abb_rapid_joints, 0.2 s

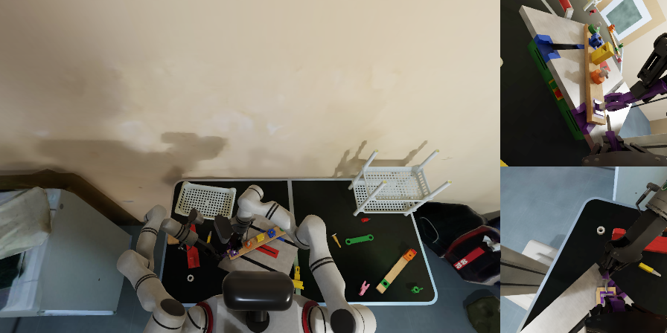R joints 95 111 -114 -40 -95 -92 121, 277 93 178, -26 24 -94, 89 44 -13, 14. L joints -37 -89 110 40 73 97 -122, 247 148 115, -33 -72 -61, -64 -31 71, 13. Camera -12 21 1329, 50 0 -87, 0 -100 0
T_ROB_R: MoveAbsJ [94.5,110.9,-113.8,-40.1,-95.0,-91.9,121.4], vmax, fine, tool0;
T_ROB_R: g_MoveTo 13.6;
T_ROB_L: MoveAbsJ [-37.2,-88.8,110.3,40.0,72.9,97.5,-122.1], vmax, fine, tool0;
T_ROB_L: g_MoveTo 13.5;

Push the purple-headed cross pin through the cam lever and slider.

T_ROB_R: MoveAbsJ [94.1,111.5,-114.1,-39.3,-95.4,-91.3,120.8], vmax, fine, tool0;
T_ROB_R: g_MoveTo 0.0;
T_ROB_L: g_MoveTo 0.0;
